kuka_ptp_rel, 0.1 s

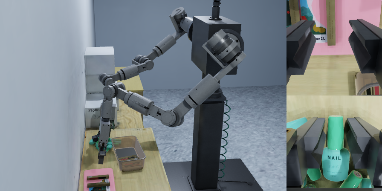R joints 151 -98 -90 -21 -2 76 121, 543 -151 17, 9 -7 -99, -99 9 -10, 22. L joints 44 87 -69 -66 -19 97 -41, 568 322 120, 15 1 -99, 6 -100 0, 34. Camera 512 1774 972, -10 -93 -34, -99 10 0

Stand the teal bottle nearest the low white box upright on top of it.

R: PTP_REL {A1 0.57, A2 -0.10, A3 0.07, A4 1.17, A5 -0.18, A6 -0.34, A7 0.04}
R: GRIP(16.4)
L: GRIP(35.4)
